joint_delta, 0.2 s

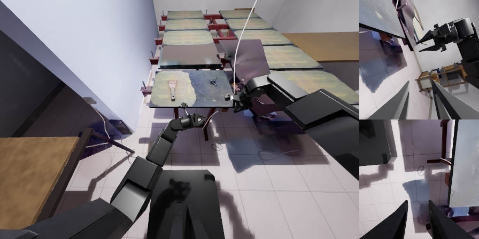R joints -46 38 45 -60 -35 74 65, 577 -307 82, 1 9 -100, 100 -8 0, 32. L joints 7 2 -23 80 68 -14 -45, 501 -101 108, 33 -93 -15, -33 -27 90, 33. Torso joints 16. Base. Camera 217 23 573, 52 1 -86, -1 -100 -2

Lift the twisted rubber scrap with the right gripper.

R500500500500500500500499 B510502500
